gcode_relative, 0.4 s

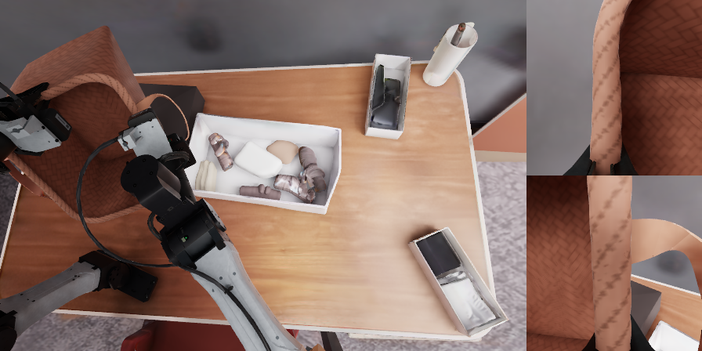R 328 206 351, 60 76 -26, 76 -64 -11, 9. L 302 327 472, 94 8 -34, -30 -31 -90, 8. Camera 214 -144 868, 20 22 -95, 38 -91 -13

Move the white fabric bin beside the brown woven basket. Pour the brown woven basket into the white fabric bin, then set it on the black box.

T1 G91 G1 X-0.6 Y-0.1 Z-0.4 A0.2 B0.0 C-0.2 S0.0
T2 G91 G1 X0.5 Y-0.6 Z-0.5 A0.0 B0.2 C0.0 S0.0
